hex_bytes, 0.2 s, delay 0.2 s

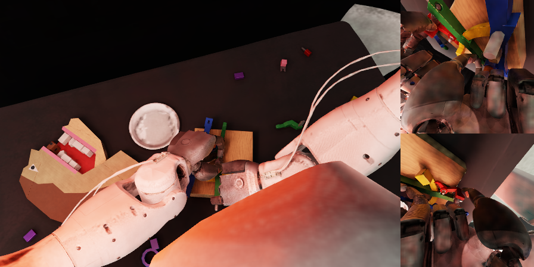R 74 738 126, -2 100 5, 95 3 -30, 13, tips -48 -82 194, -45 -101 193, -28 -77 96, -8 -81 89, 9 -88 81. L 54 738 228, 50 86 4, -9 0 100, 0, tips -45 90 186, -45 96 188, -29 79 95, -10 81 92, 9 87 82. Camera 801, 0 93 37, 100 0 0

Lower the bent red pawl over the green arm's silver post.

89A8036F180A813812B387E482E8167EB7CE817800800800800800800800800800800800800800800800FFF800800800800800800800800800800800800800800800
